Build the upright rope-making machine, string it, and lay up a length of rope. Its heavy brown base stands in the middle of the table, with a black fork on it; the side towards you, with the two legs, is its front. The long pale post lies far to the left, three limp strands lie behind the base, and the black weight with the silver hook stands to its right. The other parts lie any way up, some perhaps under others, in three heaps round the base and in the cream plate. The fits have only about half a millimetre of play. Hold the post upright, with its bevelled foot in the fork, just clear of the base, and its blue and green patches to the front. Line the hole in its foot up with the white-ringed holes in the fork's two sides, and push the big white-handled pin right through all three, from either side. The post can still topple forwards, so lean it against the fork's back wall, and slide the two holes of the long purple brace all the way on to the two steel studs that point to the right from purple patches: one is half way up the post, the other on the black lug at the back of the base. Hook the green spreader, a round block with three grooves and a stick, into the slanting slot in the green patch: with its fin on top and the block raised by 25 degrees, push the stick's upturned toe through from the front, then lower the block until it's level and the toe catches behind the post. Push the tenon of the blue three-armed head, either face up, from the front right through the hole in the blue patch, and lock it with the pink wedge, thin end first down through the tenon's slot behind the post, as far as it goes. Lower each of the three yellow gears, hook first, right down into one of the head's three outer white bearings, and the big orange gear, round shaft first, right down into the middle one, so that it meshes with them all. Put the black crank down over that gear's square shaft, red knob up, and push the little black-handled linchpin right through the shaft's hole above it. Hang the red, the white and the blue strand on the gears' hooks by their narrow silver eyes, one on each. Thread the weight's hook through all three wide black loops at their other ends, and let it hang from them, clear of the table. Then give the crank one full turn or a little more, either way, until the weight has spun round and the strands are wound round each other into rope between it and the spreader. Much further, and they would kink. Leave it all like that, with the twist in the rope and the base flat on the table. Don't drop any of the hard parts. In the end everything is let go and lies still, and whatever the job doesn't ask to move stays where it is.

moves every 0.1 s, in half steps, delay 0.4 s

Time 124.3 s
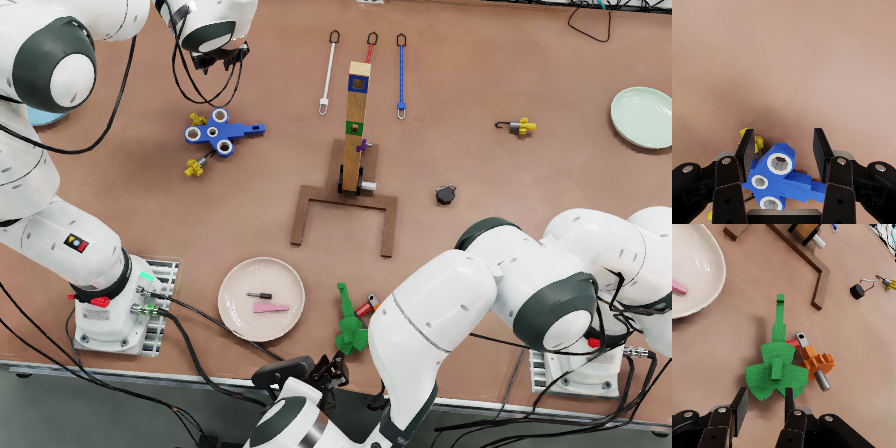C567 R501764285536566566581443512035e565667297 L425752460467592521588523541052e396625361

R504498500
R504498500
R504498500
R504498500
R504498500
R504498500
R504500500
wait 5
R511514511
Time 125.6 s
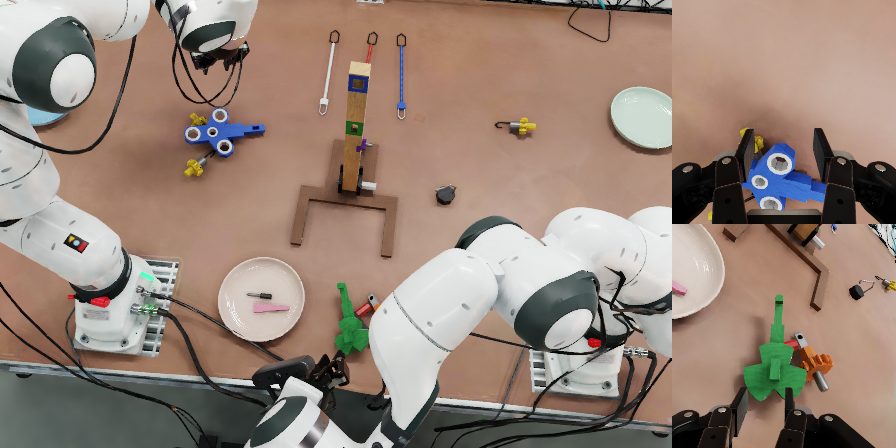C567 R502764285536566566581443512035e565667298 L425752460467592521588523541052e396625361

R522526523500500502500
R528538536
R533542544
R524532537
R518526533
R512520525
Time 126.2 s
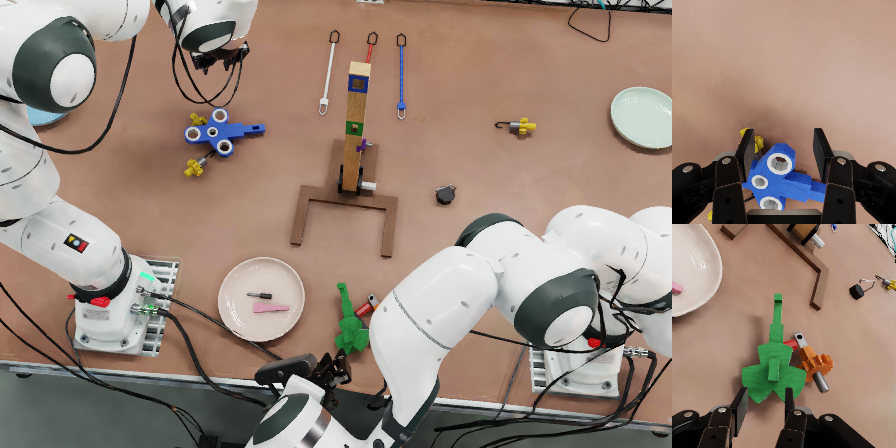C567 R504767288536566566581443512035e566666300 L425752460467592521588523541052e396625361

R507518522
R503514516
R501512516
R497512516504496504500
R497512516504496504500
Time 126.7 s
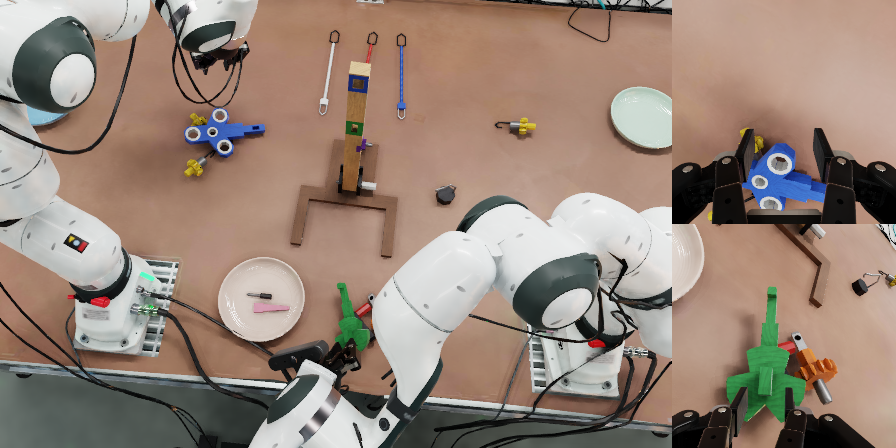C567 R508772293537566565581442512035e566664304 L425752460467592521588523541052e396625361

R495512518504496504500
R493514520502496504500
R491514521502496504500
R489510519502496506500
R487506515504496506500
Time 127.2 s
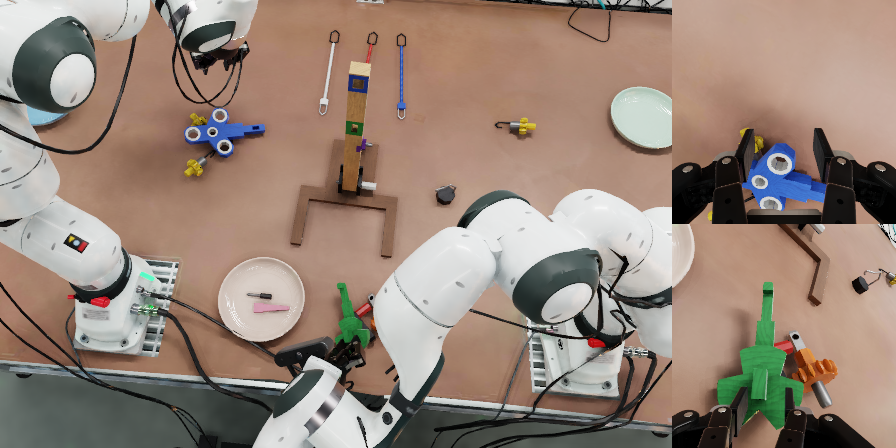C567 R511774295538566565580442512035e566663306 L425752460467592521588523541052e396625361

R487504511504496506500
R487502509504496504500
R487502509504496504500
R487502509504496504500
R488504507502496504500
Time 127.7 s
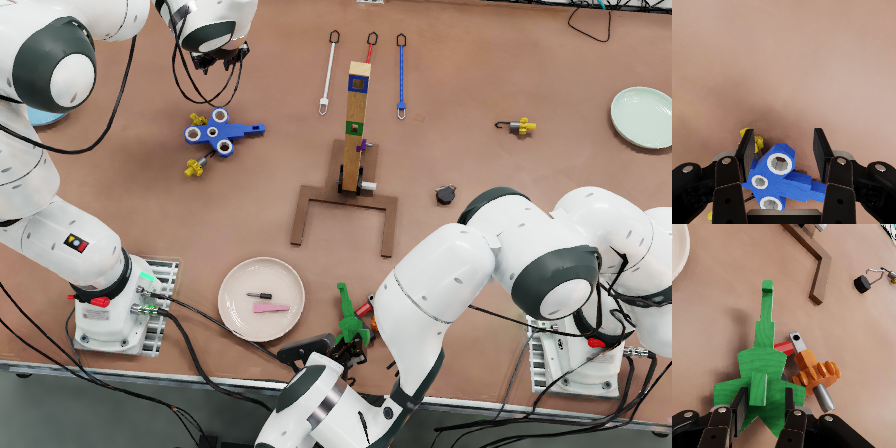C567 R512776297538566565581442512035e567663307 L425752460467592521588523541052e396625361

R492504505
R494502502
hold
hold
R500498498502500500466
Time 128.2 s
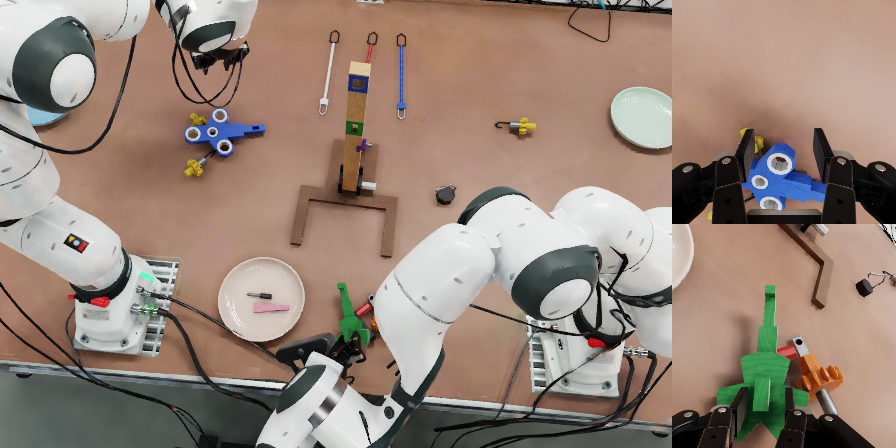C567 R510776298536566566581443512035e567663307 L425752460467592521588523541052e396625361

R500498498502500500466
R500498498500500500468
R500498500500500500485
R500498502500500500488
R500498502500500500488
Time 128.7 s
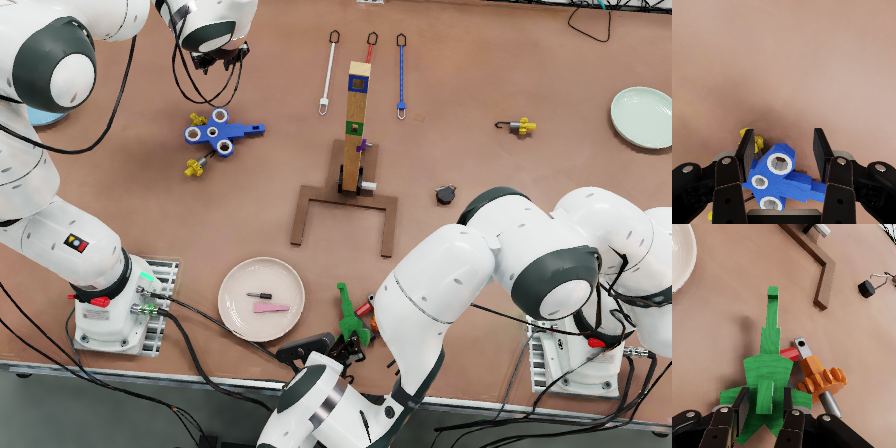C567 R510777298535566567581443513016e567663307 L425752460467592521588523541052e396625361

R500498500500500500488
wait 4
R500486500
R500472500
R502454500
R504438500
R510432497
R514432497498500494490
R518452497495502492490
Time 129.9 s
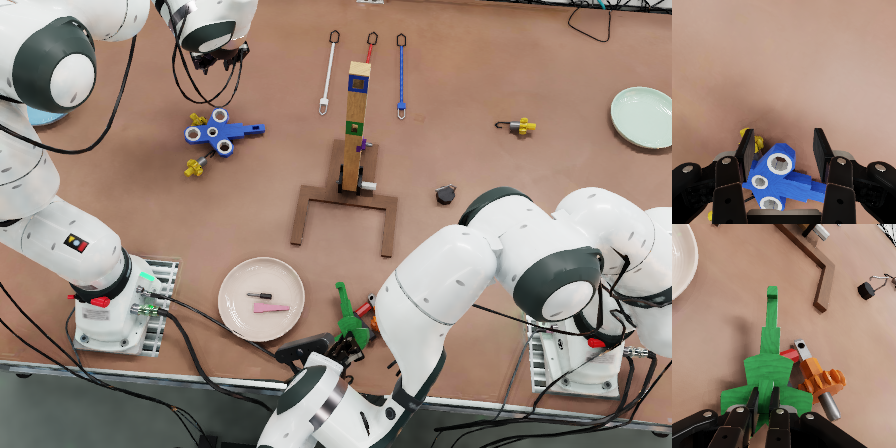C567 R509774298534566567582445512013e567661307 L425752460467592521588523541052e396625361

R522474497495504490490
R524490496493504490490
R524500494493504490490
R524502494493504490490
R522502493493504490490
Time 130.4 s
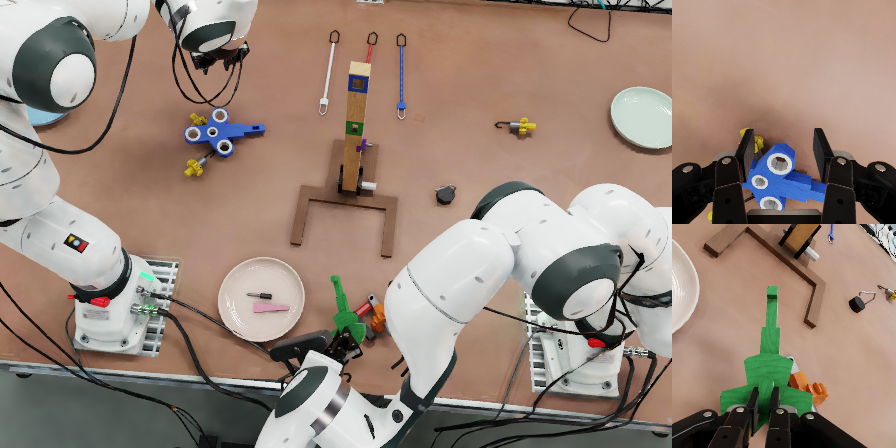C567 R507764299531565569584446512013e570657306 L425752460467592521588523541052e396625361

R516500493493504492490
R510498495496502494490
R504500498
hold
hold
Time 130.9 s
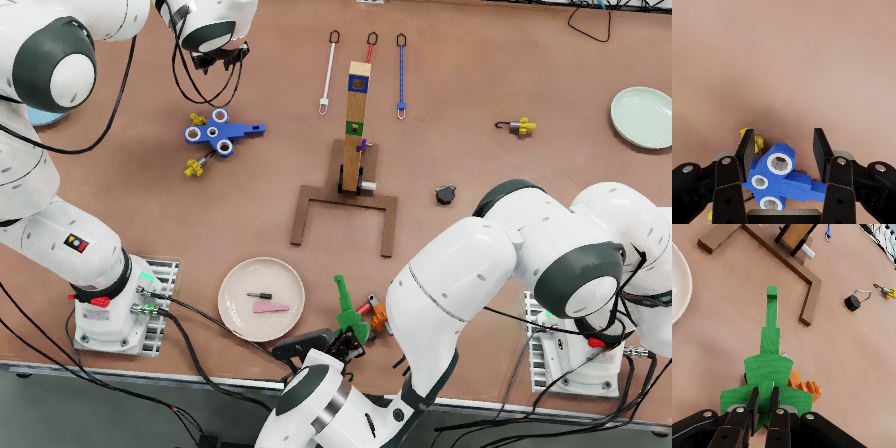C567 R509764298534565568582444512013e570656307 L425752460467592521588523541052e396625361

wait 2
R497484512496502504490
R496464528494506506490
R495446544491508511490
R496432556487510513490
R498426560485508515490
R500426560485508517490
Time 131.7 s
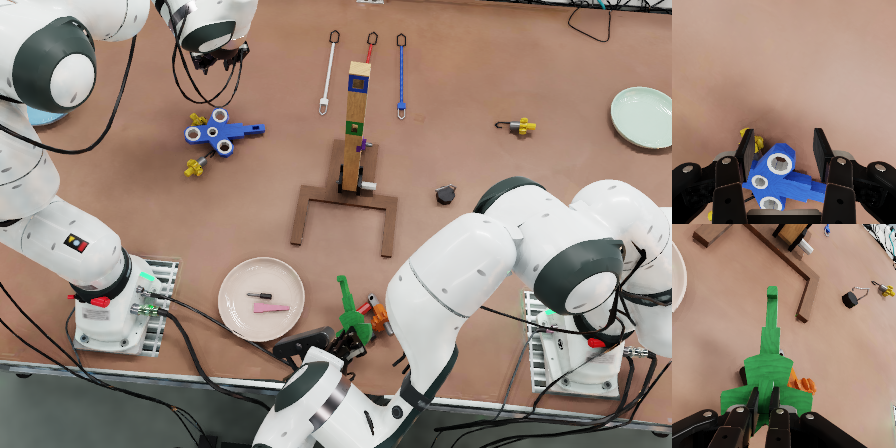C567 R510763298536566566581443512013e571655308 L425752460467592521588523541052e396625361

R500428558485508519490
R502432556483510519490
R499434554483510521490
R500432556483510521490
R498432556483510521490
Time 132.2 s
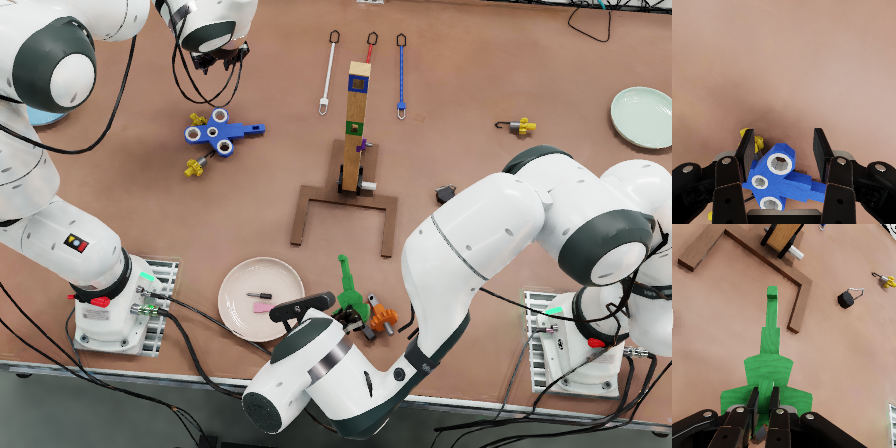C567 R508750309536574557586450510013e579646316 L425752460467592521588523541052e396625361

R498432556483512521490
R497432554481512523490
R496432556481512523490
R496430556481512523490
R496428556483512523490
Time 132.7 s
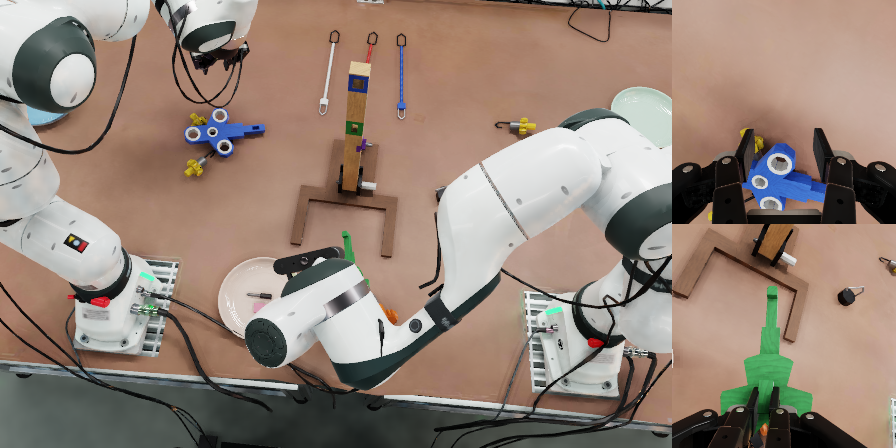C567 R508738319533583544591460508013e591635321 L425752460467592521588523541052e396625361

R494428557483514523490
R494428557483514523490
R492428557483514523490
R490428559484512525490
R490428559486512525490
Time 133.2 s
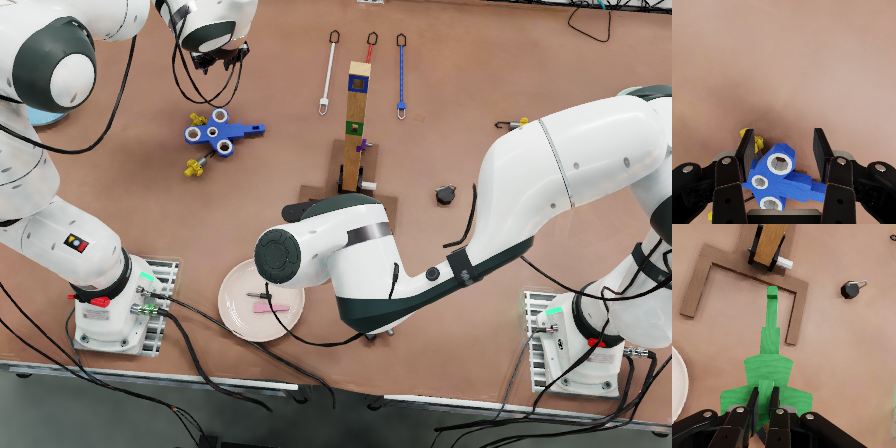C567 R508726329527592529596471503013e603627321 L425752460467592521588523541052e396625361

R490426561485514523490
R490426563487514523490
R488424563487514523490
R484420565487512523490
R482416565487512521490
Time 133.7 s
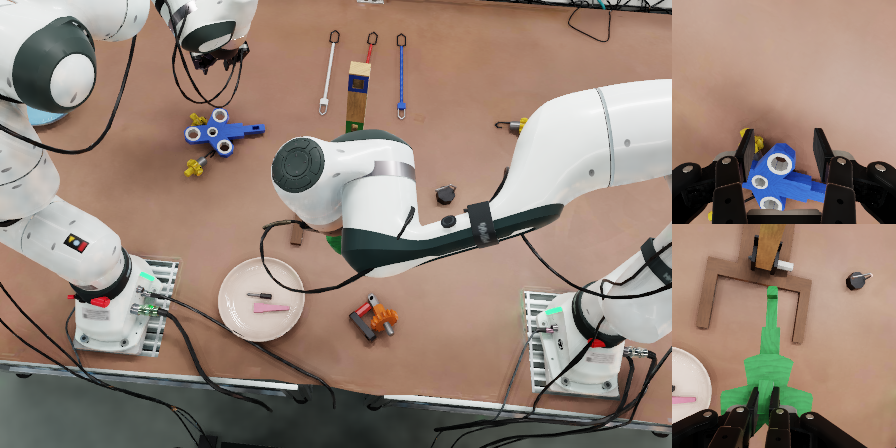C567 R507715337519597516598481498013e611623319 L425752460467592521588523541052e396625361

R480416565487510521490
R482416565489510519490
R488424565489510515490
R492432567491508513490
R494452557495506510490
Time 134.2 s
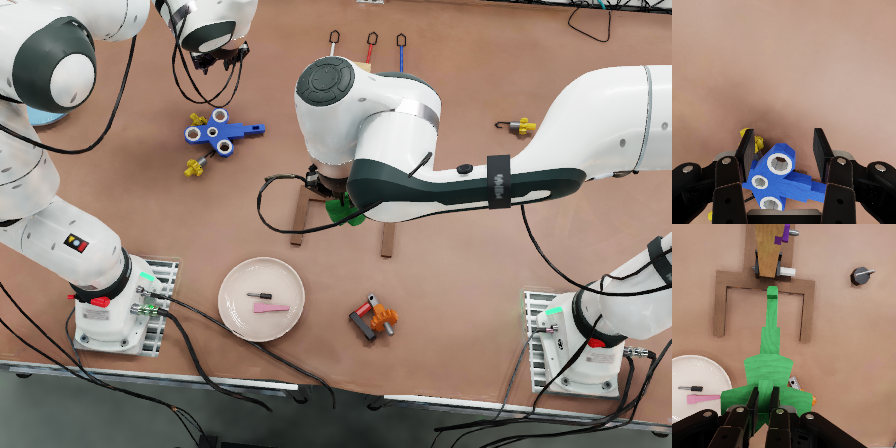C567 R507704347510599506599491490013e617621317 L425752460467592521588523541052e396625361

R493472545497504508490
R492486533
R492494527
R492496529
R492498531
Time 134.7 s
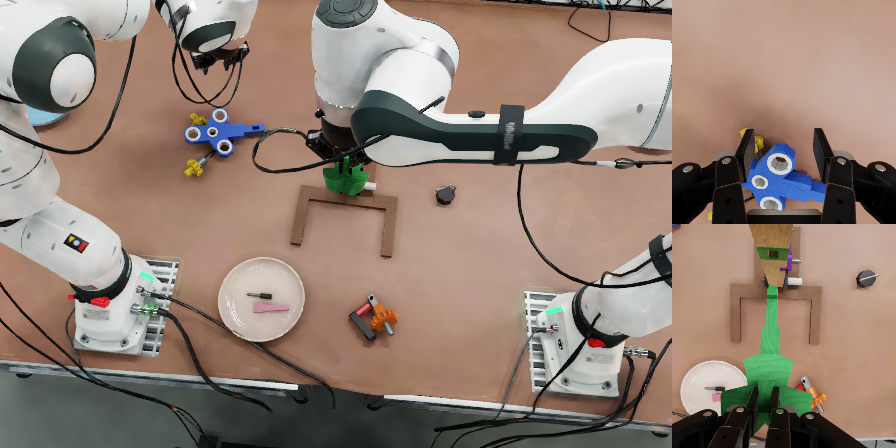C567 R506694357503600500599497486013e618621319 L425752460467592521588523541052e396625361

R490498529
R490496525
R487494519
R487492517
R487492517
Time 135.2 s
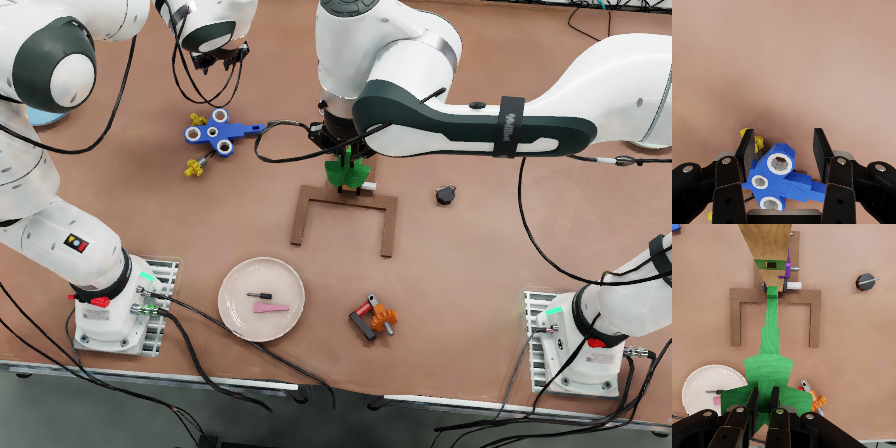C567 R507694360503600499599497485013e618621319 L425752460467592521588523541052e396625361

R487492517
R485492515
R487492511
R488496505
R492498499
R494502496
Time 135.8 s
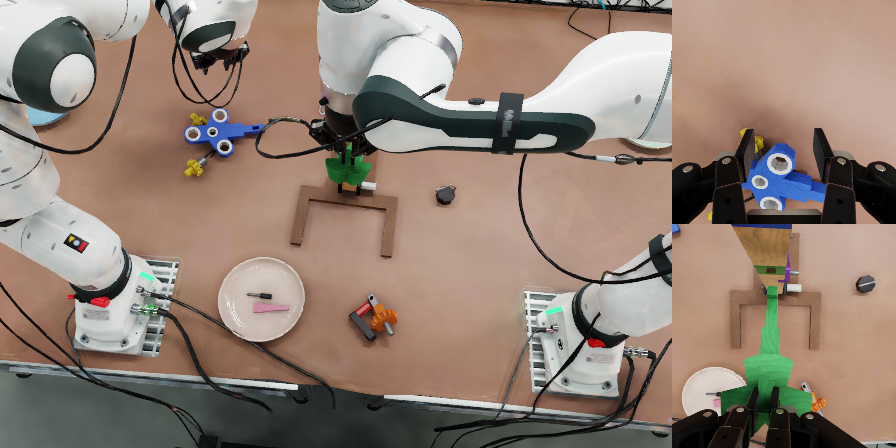C567 R507694362502600499599498485013e618621320 L425752460467592521588523541052e396625361

R498502496
hold
hold
hold
hold
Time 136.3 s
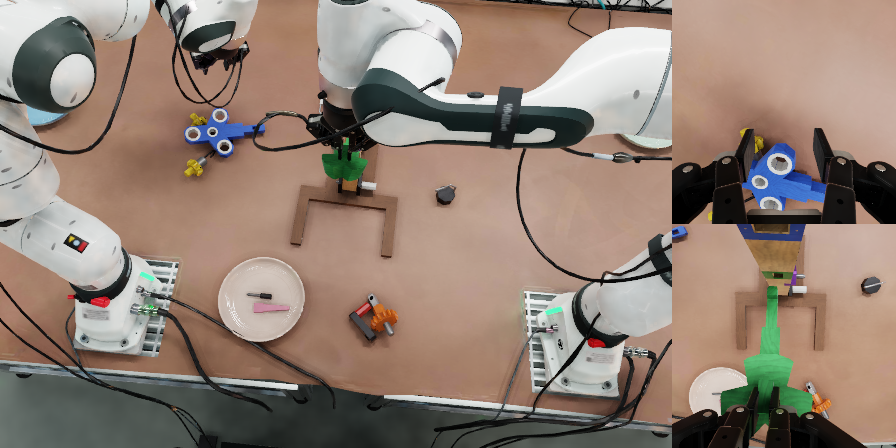C567 R505694362501600499599499485013e617622321 L425752460467592521588523541052e396625361

R506502506
R513504511
R513506511500502500490
R513506511
R513508511
R511510511
R511512511
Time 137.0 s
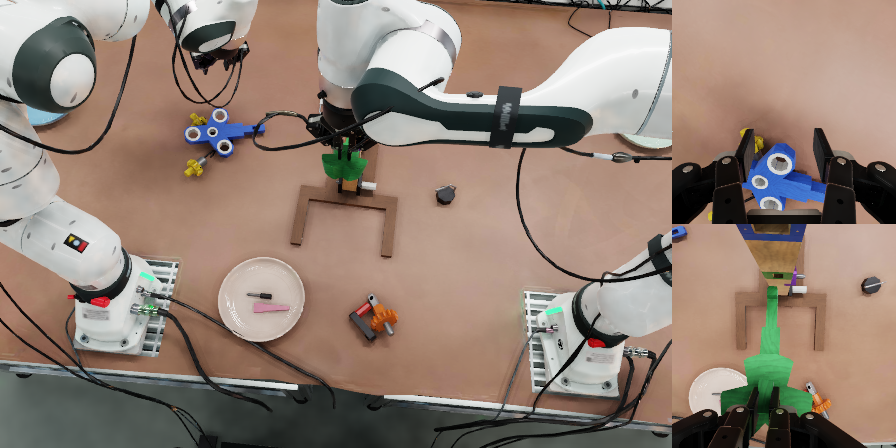C567 R506694363501600498599499484013e617622321 L425752460467592521588523541052e396625361

R509512509
R509512509
R509512509
R509512509
R509512509
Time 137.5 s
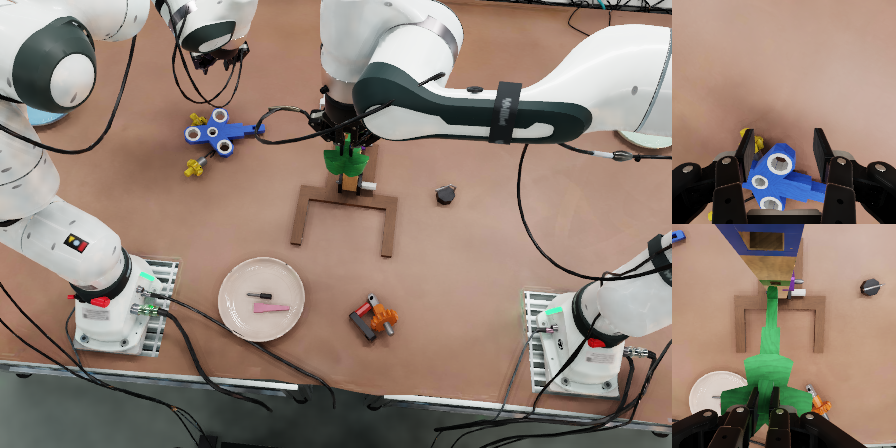C567 R506694365500600498599499484013e617622321 L425752460467592521588523541052e396625361

R511512511
R511510509
R510508507
R508508505
R508508503
